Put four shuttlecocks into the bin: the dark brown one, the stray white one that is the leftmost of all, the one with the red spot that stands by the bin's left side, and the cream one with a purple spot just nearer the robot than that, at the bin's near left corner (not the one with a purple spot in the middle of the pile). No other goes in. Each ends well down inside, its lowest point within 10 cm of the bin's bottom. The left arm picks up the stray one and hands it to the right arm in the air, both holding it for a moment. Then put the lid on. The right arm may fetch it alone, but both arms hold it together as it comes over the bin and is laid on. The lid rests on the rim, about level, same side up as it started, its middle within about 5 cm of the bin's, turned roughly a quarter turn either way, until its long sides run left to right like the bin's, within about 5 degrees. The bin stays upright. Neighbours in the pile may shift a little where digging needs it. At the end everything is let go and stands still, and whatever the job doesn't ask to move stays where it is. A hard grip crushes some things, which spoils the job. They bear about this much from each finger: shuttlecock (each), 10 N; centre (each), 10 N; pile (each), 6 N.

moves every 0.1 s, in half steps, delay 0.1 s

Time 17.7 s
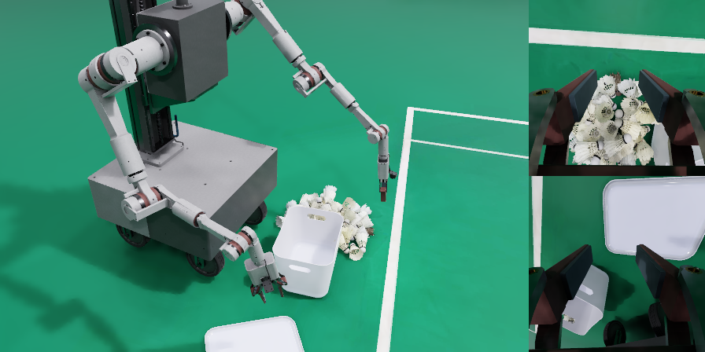C534 R500791501521596516405524481049e410718536 L623805652513599495475498403048e546679691 E500560

R502526504504510503500 L508530498503498505500
R503526505505510502500 L507530496503498505500
R503524505505508502500 L510530497503500505500
R502522504504508503500 L508528498503500505500
R503522501504508503500 L508524498503498505500
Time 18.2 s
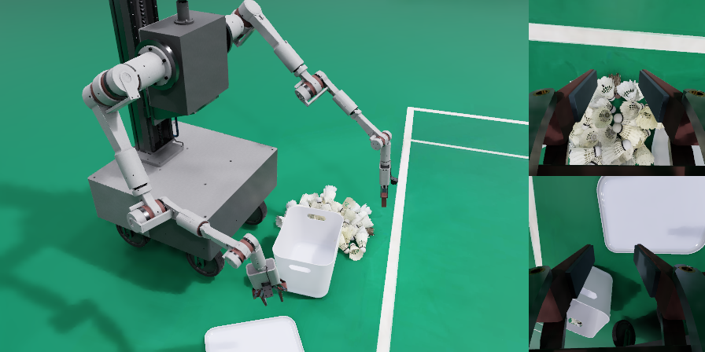C534 R500797503520596518403522491046e412730536 L624812651511599496476499403048e548688691 E500560

R503520501504506503494 L508522498503498505494
R501518502501504502494 L508522498503500505494
R502516504501504502500 L507520496
R504514503503506501500 L505518497
R503514501 L504516498502498504500
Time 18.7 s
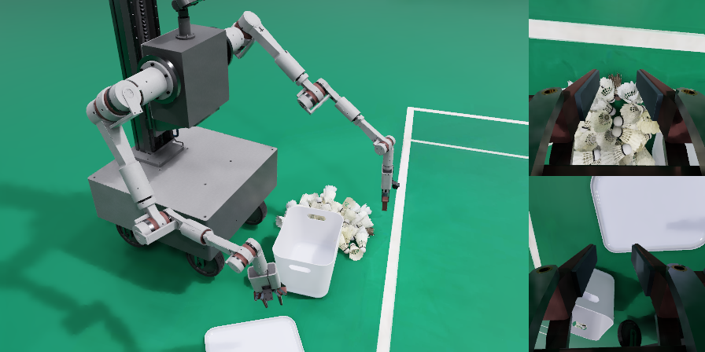C534 R501801504519596520402520496040e415740535 L625817651508600498477499403043e550695690 E500560

R501512502503504501500 L504512498
R502512499 L505512497
R500508500501502502500 L503510501
R500512500 L504512498
R501508502501504502500e506526499 L502508499501500502500
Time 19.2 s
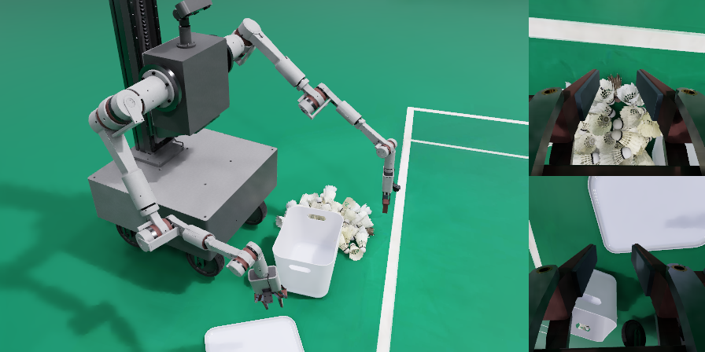C534 R501803504519596521402519499040e416746535 L626819651507600498478500403043e551699689 E500560

R501508502 L502510499
R503508501502502499500 L501510497e504526507
R500506500 L502508499501500502500e504522507
R500508500501502502500e507530496 L502510499
R503510501501504502500 L504510500
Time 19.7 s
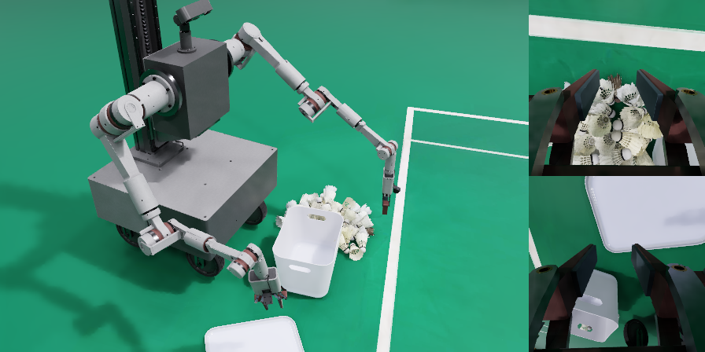C534 R501805504518596521402518502040e417750535 L626821651505600499477501403043e552703689 E500560

R501508502 L502510499501498502500
R500508500 L502508499
R502510499502502499500 L504510498
R501504502 L502506499
Re504514500 L500504500
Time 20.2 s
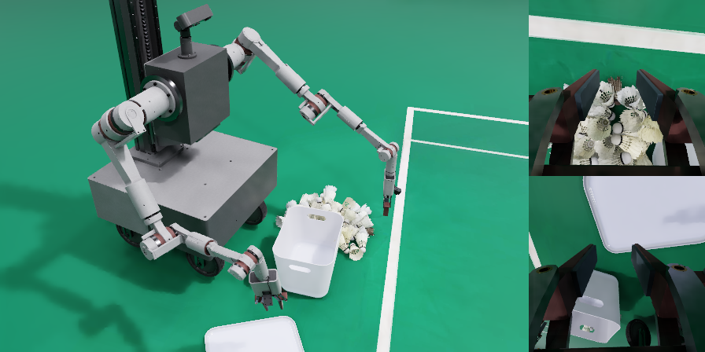C534 R501806505519596522402518504040e418754534 L627823651505600499479500402043e552706689 E500560

L502504499
hold
hold
L502510504501500497500e498510505
L512532514502496492500e493534517
L519560524504490482500e485558531
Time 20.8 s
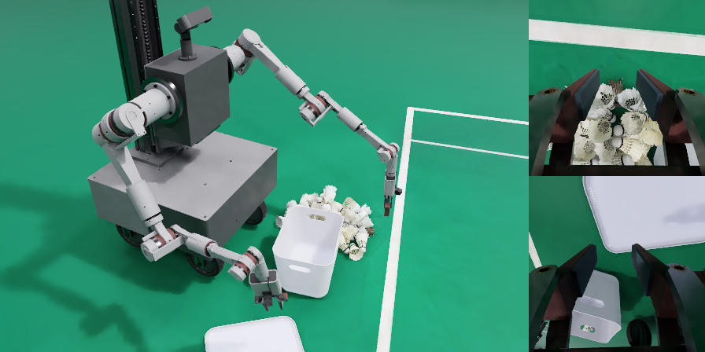C534 R501806505519596522402518504040e418755535 L629825651508600500480501402043e551711692 E500560

L520578530506490474500e475582547
L508584523502492474500e465592557
L496582514498494474500e457596564
L480574501493494474500e454590567
L469560494490498478500e454578567
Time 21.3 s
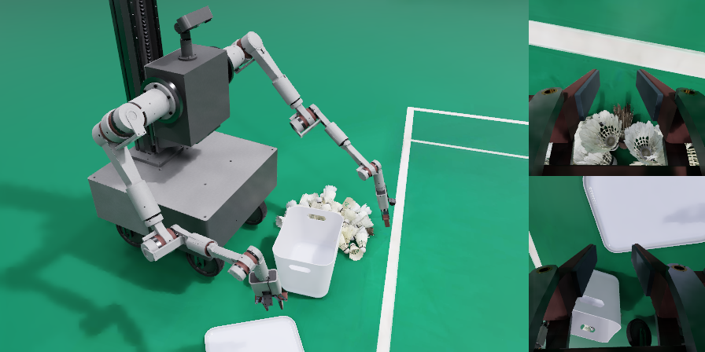C534 R501806505519596522402518504040e418755534 L631845654534594501491504401043e543730703 E500560

L466546491491500487500e462558552
L475528495494500494500e478532530
L490508498e491514514
hold
hold
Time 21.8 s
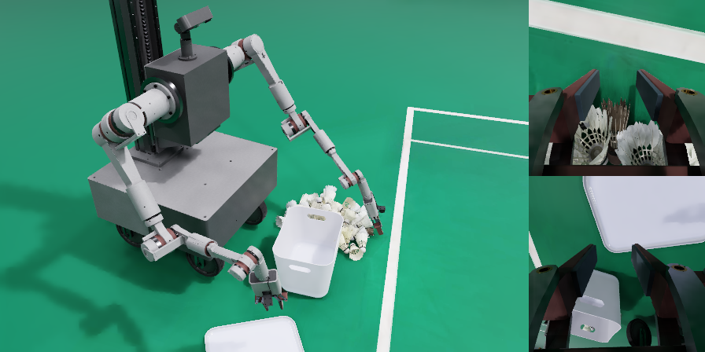C534 R501806505519596522402518504040e418755534 L626852653540592497490501400043e536741712 E500560

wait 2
L487506500499498498500e491510509
L461520507500494500500e476524524
L454524511e475526525
L476512506e488514516
L495504503
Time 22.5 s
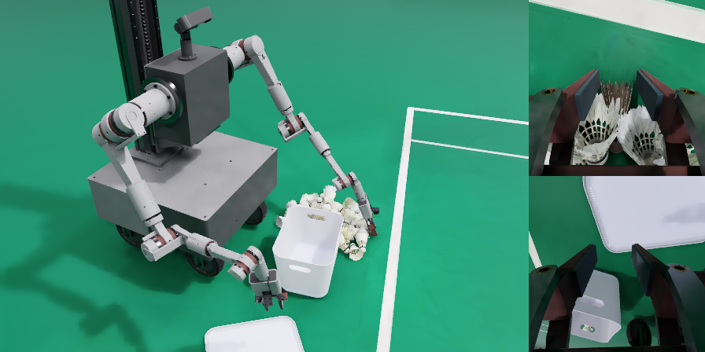C534 R501806505519596522402518504040e418755534 L619856654540592498493501400043e533744715 E500560

hold
hold
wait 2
L500498500500500500495
L500498500499500498495
L500500500499500498495
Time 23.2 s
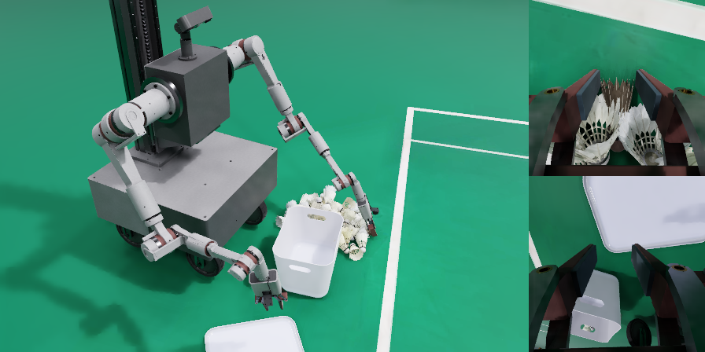C534 R501806505519596522402518504040e418755534 L620855654541591497493500400039e533744715 E500560

L500500500500500500495
L500498500500500500495
L500498500500500500495
L500500500500500500495
L500498500500500500495
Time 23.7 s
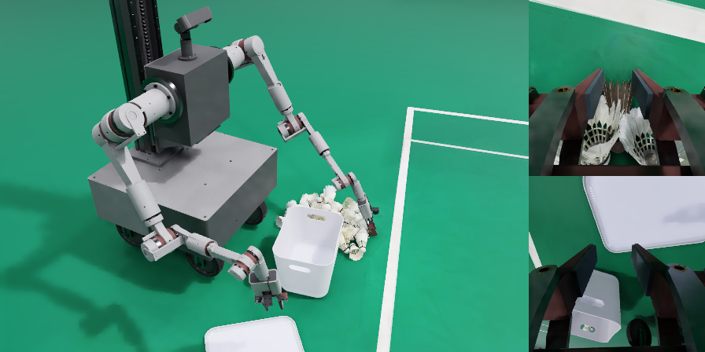C534 R501806505519596522402518504040e418755534 L620855654541591497493500400031e533745716 E500560

L500498500500500500495
L500500500500500500495
L500500500500500500495
L500498500500500500495
L500498500500500500495
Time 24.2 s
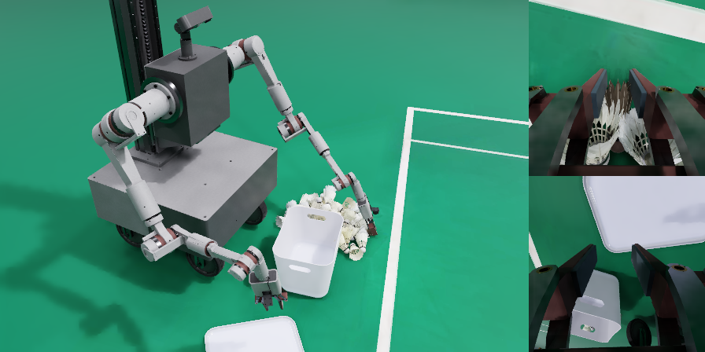C534 R501806505519596522402518504040e418755534 L620855654541591497493500400026e533745716 E500560

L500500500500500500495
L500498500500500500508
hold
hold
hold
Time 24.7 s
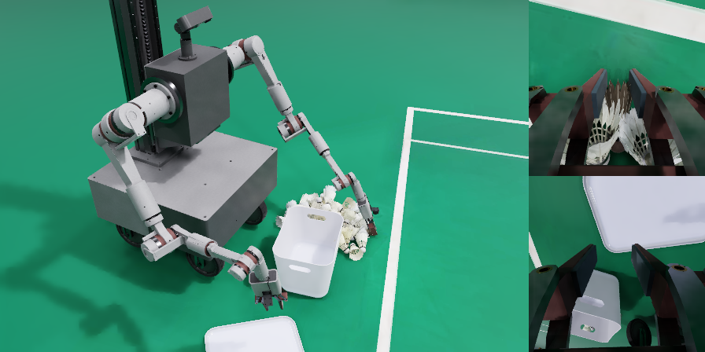C534 R501806505519596522402518504040e418755534 L620855654541591497493500400026e534744715 E500560

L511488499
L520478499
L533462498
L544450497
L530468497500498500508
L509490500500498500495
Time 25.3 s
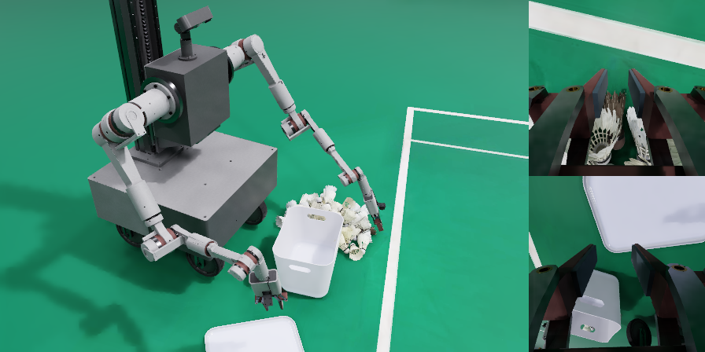C534 R501806505519596522402518504040e418755534 L628846654541591497494500400024e537741714 E500560

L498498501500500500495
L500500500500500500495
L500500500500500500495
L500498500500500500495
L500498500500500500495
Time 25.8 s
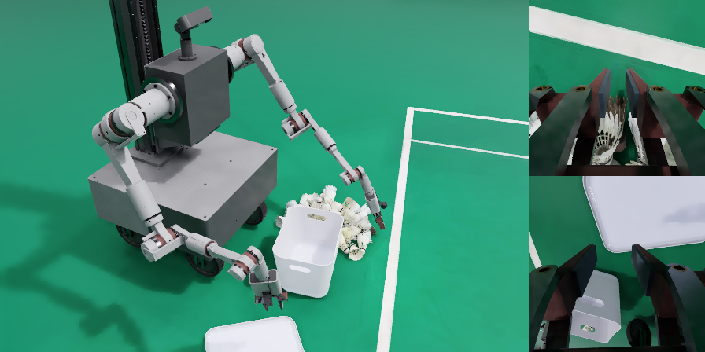C534 R501806505519596522402518504040e418755534 L628847654541591498494500400016e538740714 E500560

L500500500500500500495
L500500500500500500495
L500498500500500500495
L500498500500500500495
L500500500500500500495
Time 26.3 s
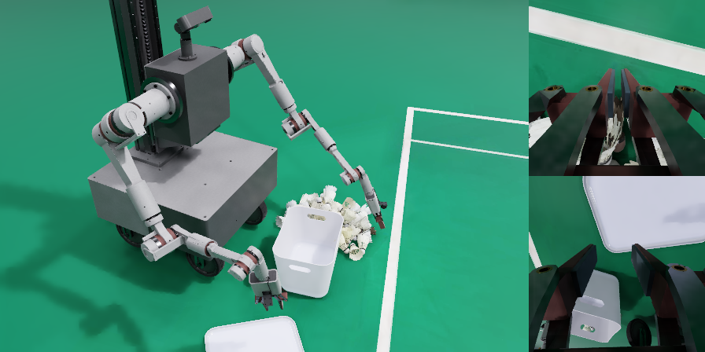C534 R501806505519596522402518504040e418755534 L628847654541591498494500400004e538740714 E500560

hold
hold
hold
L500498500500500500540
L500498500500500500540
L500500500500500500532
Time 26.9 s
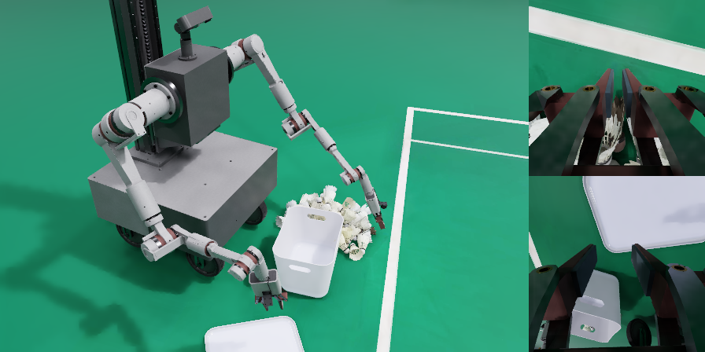C534 R501806505519596522402518504040e418755534 L628847654541591498494500400030e538740714 E500560

L500500500500500500513
hold
hold
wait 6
L499508503501498502500
L497516504499494503500
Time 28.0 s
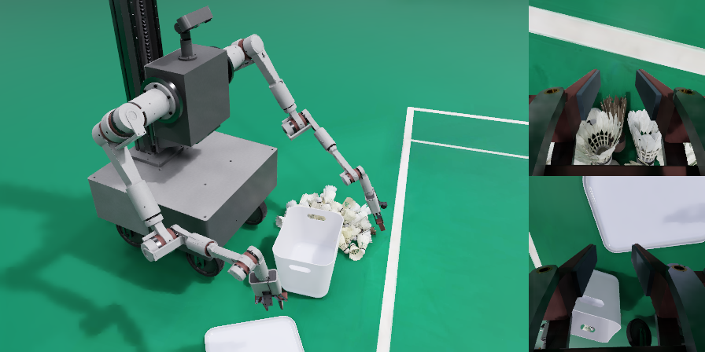C534 R501806505519596522402518504040e418755534 L627848654540592498494501400041e538740713 E500560

L496508502
L496508502499498503500
L497514504500496504500
L497514504502494504500
L498510501
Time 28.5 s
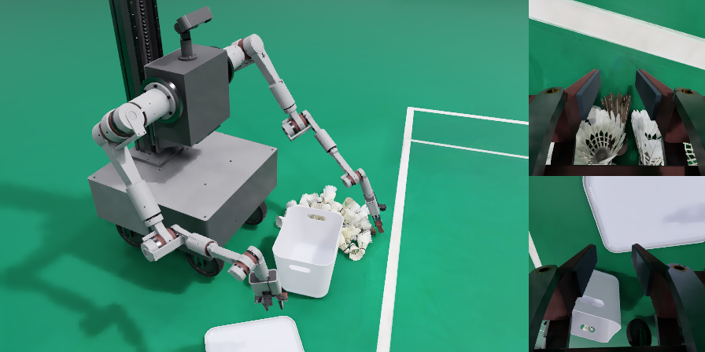C534 R501806505519596522402518504040e418755534 L626852655537593500499501400041e538739710 E500560

L498508501499496503500
L497508504
L498506501
L496506500500498500500
L494504501
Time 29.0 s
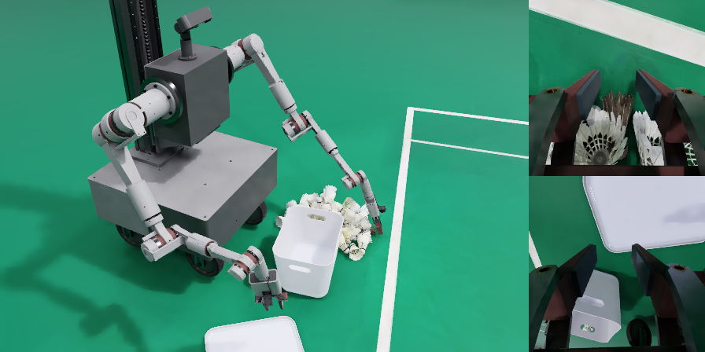C534 R501806505519596522402518504040e418755534 L626854656537593500501500400041e538738707 E500560

L493502499
L494504501
L494504501
L494502501
L494502501
